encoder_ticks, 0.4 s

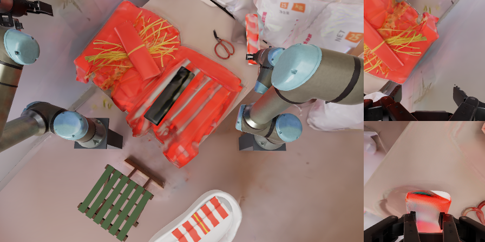R joints 74 -86 155 -188 -83 -13, 413 -392 49, 49 0 -87, 0 100 0, 37. L joints 72 -126 112 -103 -82 -15, 374 507 418, 46 1 -89, 0 100 1, 88. Camera -171 -15 1084, 22 0 -98, 1 -100 0
2891,1066,3814,-92,1109,1895,37,2862,612,3326,877,1120,1872,88

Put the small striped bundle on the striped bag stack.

2907,1021,3819,-55,1101,1909,0,2862,612,3326,877,1120,1872,88
